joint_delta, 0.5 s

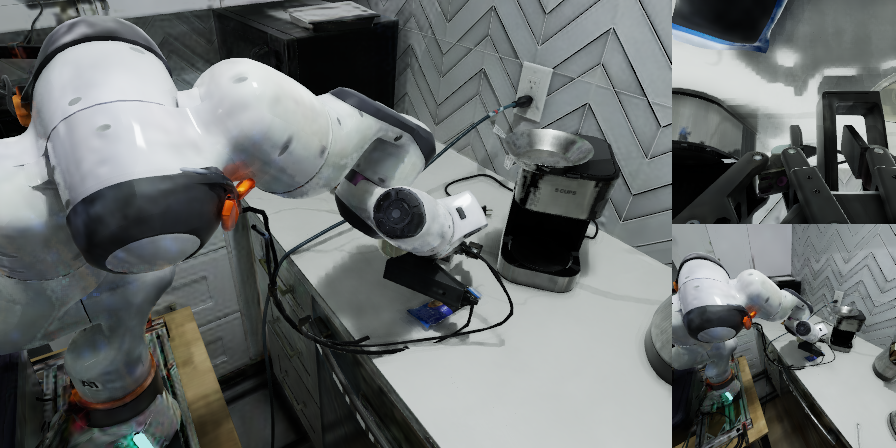R joints 97 -34 -98 -133 60 183 -105, 631 -46 50, 67 34 -66, -46 89 0, 35. Camera 112 -554 602, 37 73 -58, 88 -47 -2

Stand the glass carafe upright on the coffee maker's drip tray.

R498486501503488496500500
